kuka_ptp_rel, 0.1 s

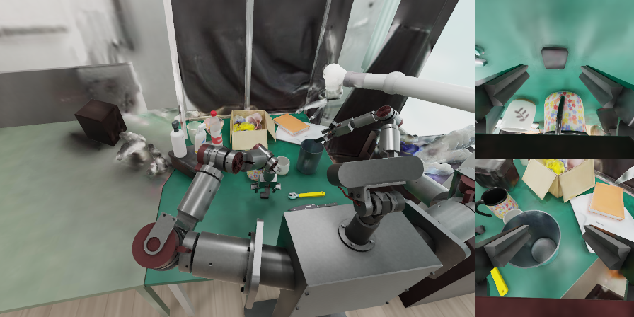R joints 162 -72 -52 -42 13 91 -62, 686 -296 208, 49 51 -71, 72 -69 0, 81. L joints -22 105 71 -55 28 -40 -47, 483 45 34, 34 -6 -94, 14 99 -1, 79. Camera -253 277 1004, 72 -9 -69, -13 -99 -1

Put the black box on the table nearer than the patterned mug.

R: GRIP(82.3)
L: PTP_REL {A1 -0.70, A2 -0.21, A3 -0.33, A4 -0.36, A5 -0.04, A6 -0.38, A7 0.05}
L: GRIP(79.8)
